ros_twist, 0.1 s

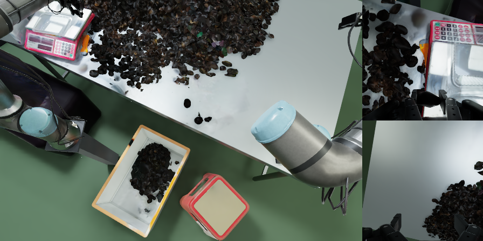R 375 -616 422, 47 2 -88, -2 100 1, 88. L 611 559 184, -1 0 -100, 12 99 0, 40. Camera -234 -26 1009, 33 1 -94, 7 -100 1

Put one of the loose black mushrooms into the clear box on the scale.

right_twist: {linear: {x: 0.000, y: 0.000, z: 0.000}, angular: {x: 0.00, y: 0.00, z: 0.00}}
right_gripper: {position: 0.088}
left_twist: {linear: {x: -0.064, y: 0.201, z: 0.017}, angular: {x: 0.01, y: -0.01, z: -0.02}}
left_gripper: {position: 0.041}
